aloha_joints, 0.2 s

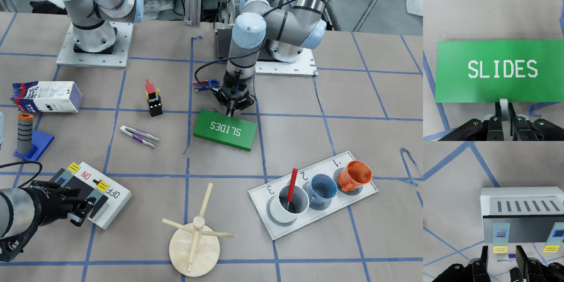R joints 85 -46 54 -72 -78 24, 670 -238 150, -43 25 -87, -51 -86 0, 41. L joints -107 -94 -136 -36 91 0, 343 131 54, 5 -1 -100, -29 -96 0, 11. Camera 881 -1 772, -51 8 -86, 2 100 8
[-1.865, -1.639, -2.370, -0.628, 1.580, 0.000, 0.12, 1.490, -0.799, 0.942, -1.260, -1.355, 0.412, 0.46]

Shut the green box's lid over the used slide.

[-1.863, -1.637, -2.434, -0.498, 1.577, 0.002, 0.00, 1.490, -0.799, 0.942, -1.260, -1.355, 0.412, 0.46]
